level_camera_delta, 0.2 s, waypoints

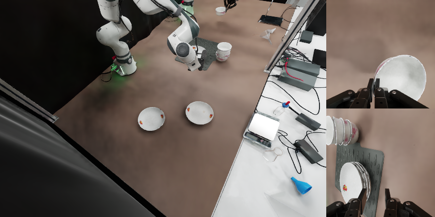R 170 720 854, 31 74 59, -29 67 -69, 34. L 572 734 1620, -23 97 12, -86 -26 45, 6. Camera 860, -7 83 55, 100 8 0

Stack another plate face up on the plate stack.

R471498461498505505499 L485451485501487500494
